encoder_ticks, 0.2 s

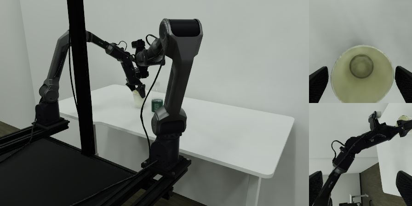R joints 52 70 -37 -4 -16 90, 238 -1 300, 59 78 -19, -7 -19 -98, 99. L joints -20 114 -79 0 36 3, 436 151 78, 34 -15 -93, -39 -92 0, 93. Camera -630 -690 476, 78 54 -32, 57 -82 0
2644,2846,1624,2006,1865,3069,99,1818,3342,1153,2047,2459,2087,93

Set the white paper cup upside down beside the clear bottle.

2644,2846,1624,2006,1865,3069,100,1818,3342,1157,2045,2442,2090,72
